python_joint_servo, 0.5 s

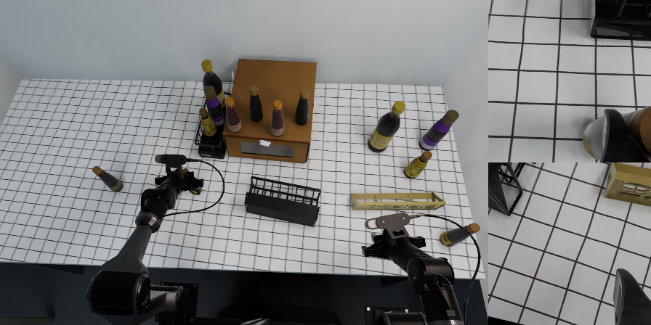R joints 6 48 -36 10 51 -13, 205 -252 178, 49 14 -86, 26 -97 -1, 24. L joints -1 83 -44 -9 17 9, 361 312 135, 64 1 -77, 1 -100 0, 24. Camera -6 2 1029, 42 13 -90, 11 -99 -10
right.servo_j([0.113, 0.838, -0.625, 0.171, 0.887, -0.223])
right.gripper.move(0.024)
left.servo_j([-0.010, 1.440, -0.762, -0.159, 0.293, 0.164])
left.gripper.move(0.024)

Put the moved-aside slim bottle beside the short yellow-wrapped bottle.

left.servo_j([-0.015, 1.397, -0.888, -0.111, 0.453, 0.113])
left.gripper.move(0.000)
